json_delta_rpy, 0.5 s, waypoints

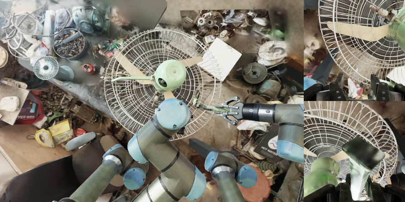R 362 -126 314, 10 63 -77, -99 17 1, 28. L 332 66 381, -3 -31 -95, 100 -9 0, 52. Camera 340 212 1006, 10 -1 -99, -2 -100 1

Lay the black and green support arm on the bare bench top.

{"right": {"position": {"x": -34.0, "y": 128.5, "z": 12.0}, "rotation": {"roll": 0.2, "pitch": -0.1, "yaw": 4.7}, "grip": 0.00}, "left": {"position": {"x": -0.7, "y": -0.9, "z": 1.1}, "rotation": {"roll": 0.0, "pitch": -0.1, "yaw": 0.0}}}
